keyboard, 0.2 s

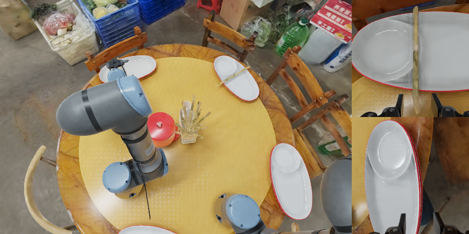R 687 935 124, -49 87 1, 87 49 -1, 40. L -299 996 654, -16 86 49, 95 0 31, 40. Camera 1074, 0 92 40, 100 0 0

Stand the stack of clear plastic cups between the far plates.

R> x1 L> z25
